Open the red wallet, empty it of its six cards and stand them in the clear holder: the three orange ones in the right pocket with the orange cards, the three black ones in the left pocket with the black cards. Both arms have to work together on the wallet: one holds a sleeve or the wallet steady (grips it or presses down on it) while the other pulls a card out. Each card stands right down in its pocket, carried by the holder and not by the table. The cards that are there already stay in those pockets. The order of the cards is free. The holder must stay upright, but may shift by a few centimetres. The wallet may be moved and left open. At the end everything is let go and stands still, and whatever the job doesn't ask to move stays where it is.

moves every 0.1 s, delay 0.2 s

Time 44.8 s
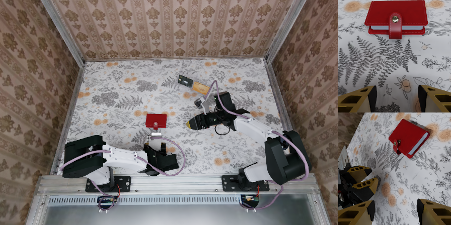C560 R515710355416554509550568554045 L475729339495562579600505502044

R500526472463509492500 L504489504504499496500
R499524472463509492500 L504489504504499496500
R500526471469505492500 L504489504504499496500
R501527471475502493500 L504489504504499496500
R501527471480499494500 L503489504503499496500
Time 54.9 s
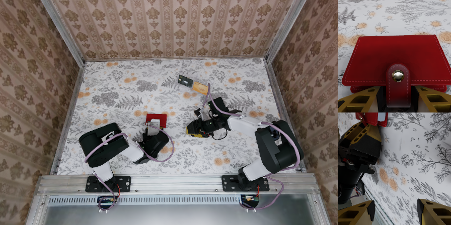C560 R515722348422562494562578510045 L474735364503547588600502495026

L502499500501500500479
L502498500501500499479
L502498500
L502498500
L502499500
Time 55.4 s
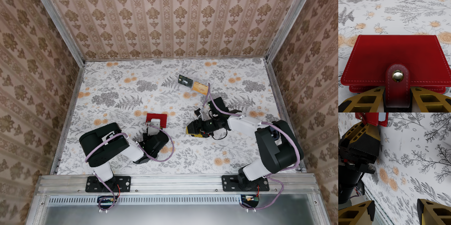C560 R515722348422562494562578510045 L474735364504546588600502495021

L502499500
L502498500
L502498500
L501499500
L501498500
L501499500
L502498500
L501499500
hold
L501498500
L505498496500502500490
L509497493501503500490
L513496490501504500490
L515495488501505500490
L520495483501506499490
L523495480502507499490
L526495477502508499490
L524496478502507500490
L515497485502504500490
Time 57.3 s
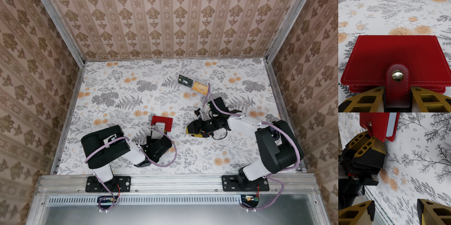C560 R515722348422562494562578510045 L481735358513546588599502484021

L512498487502503500490
L509499488502502501490
L511499487502502500490
L511498489502502500490
L508499491
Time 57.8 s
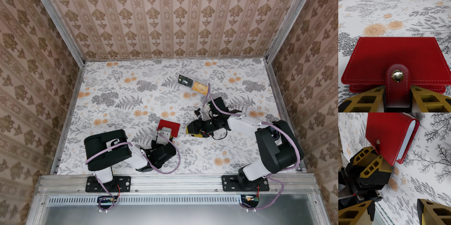C560 R515722348422562494562578510045 L488735352522545587597502475021

L506499493502500499490
L505499494
L505499494502500499490
L507499494
L508499493502501498490
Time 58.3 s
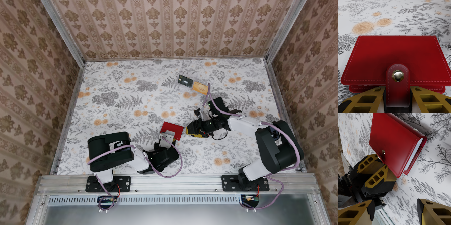C560 R515722348422562494562578510045 L492735349524545586596503471021

L507499494
L505499495
L504499495
L504499496
L503499496
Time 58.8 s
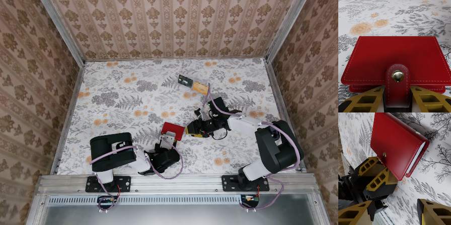C560 R515722348422562494562578510045 L493735348525543587596503471021

L503499496
L503499496
L503499496
L503499496
L503499496
L502499497
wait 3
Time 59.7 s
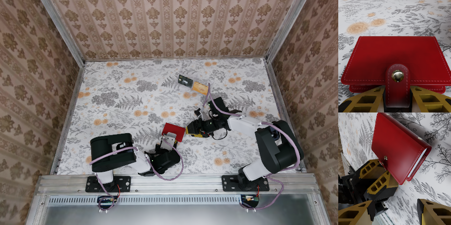C560 R515722348422562494562578510045 L494735347526543586595502470021

hold
R493508503
R486515505500498500500
R485517506
R485519508
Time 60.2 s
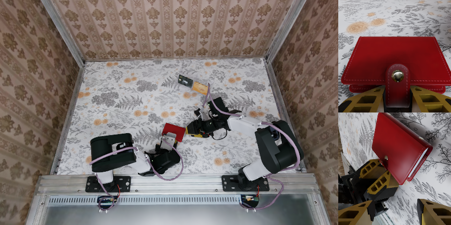C560 R514722347422562493561578511045 L494735347526543586595502470021

R485514509
R484512509
R486513509500503499500
R489514509500504498500
R494513510500504497500
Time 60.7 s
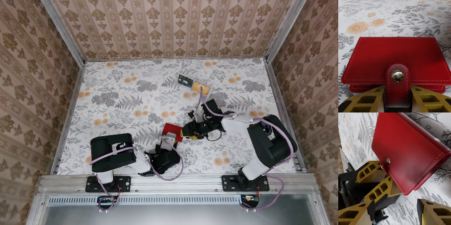C560 R508726346421561490560579514045 L494735347526543586595502470021

R494512510501504498500
R494513510501504498500
R492514510500504497500
R493515509500504497500
R495513509500505497500
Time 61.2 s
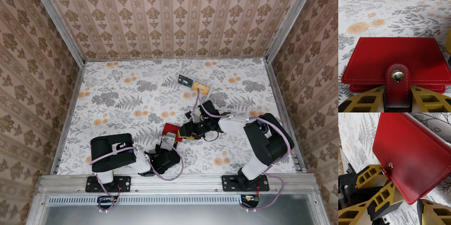C560 R505727347421561490559579514045 L494735347526543587596501470021

R497510511501505498500
R498509510501504498500
R499509510501504498500
R499509510501503498500
R499509510501503498500
